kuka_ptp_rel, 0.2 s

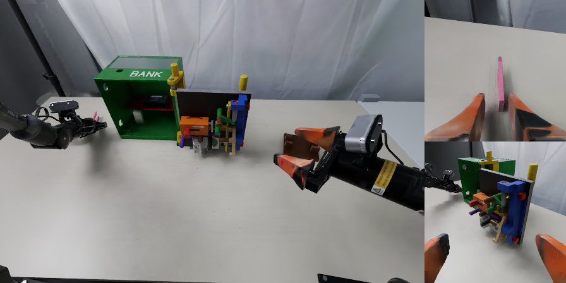R joints -19 73 -13 -76 -66 37, 258 -178 204, 68 70 -20, 72 -70 -2, 99. L joints 24 136 -70 14 -30 -11, 546 444 29, 86 15 -48, 18 -98 1, 23. Camera -14 -12 481, 72 0 -70, 0 -100 0

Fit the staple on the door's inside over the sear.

R: PTP_REL {A1 -0.04, A2 0.21, A3 0.15, A4 0.27, A5 -0.23, A6 -0.60}
R: GRIP(99.7)
L: PTP_REL {A1 -0.11, A2 1.09, A3 -1.50, A4 -0.02, A5 0.40, A6 -0.05}
L: GRIP(21.6)
